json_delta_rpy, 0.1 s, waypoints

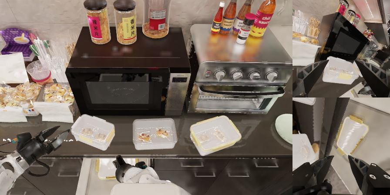R 360 129 -35, 50 46 -74, -64 -38 -67, 41. L 436 339 155, 82 -57 -10, -47 -76 44, 74. Camera 0 3 854, 66 1 -75, 2 -100 1

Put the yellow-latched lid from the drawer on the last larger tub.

{"right": {"position": {"x": -11.6, "y": 2.8, "z": -47.7}, "rotation": {"roll": 2.2, "pitch": 6.7, "yaw": -9.0}, "grip": 0.48}, "left": {"rotation": {"roll": 0.2, "pitch": 0.1, "yaw": 0.1}, "grip": 0.97}}
